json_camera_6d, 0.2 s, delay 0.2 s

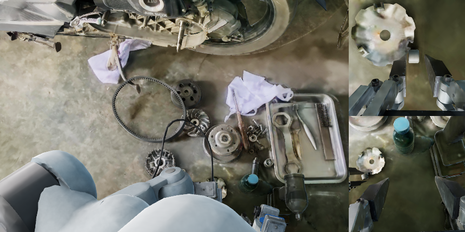R 223 279 998, 12 -12 99, 96 25 -9, 60. L 101 275 1162, 34 32 88, 2 94 -35, 23. Camera 1208, 0 -35 -94
{"right": {"position": [0.223, 0.279, 0.998], "rotation": [0.233, -0.962, -0.142, 0.965, 0.247, -0.092], "gripper": 0.060}, "left": {"position": [0.101, 0.275, 1.162], "rotation": [0.940, -0.135, -0.313, 0.020, 0.938, -0.345], "gripper": 0.023}}

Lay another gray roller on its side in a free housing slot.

{"right": {"position": [0.223, 0.278, 0.998], "rotation": [0.233, -0.962, -0.143, 0.965, 0.247, -0.092], "gripper": 0.060}, "left": {"position": [0.100, 0.275, 1.163], "rotation": [0.940, -0.131, -0.315, 0.015, 0.938, -0.347], "gripper": 0.000}}
